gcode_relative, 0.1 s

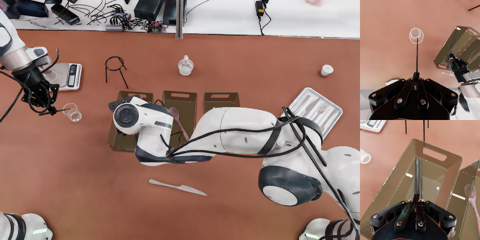R 414 185 36, 32 11 -94, 37 -93 2, 4. L 400 449 206, -43 -27 -86, 31 -94 14, 6. Camera -5 5 961, 45 -1 -89, 1 -100 2

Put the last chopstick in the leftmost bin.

T1 G91 G1 X0.0 Y0.0 Z0.0 A0.0 B0.0 C0.0 S0.3
T2 G91 G1 X0.0 Y0.0 Z0.0 A0.0 B0.0 C0.0 S0.5
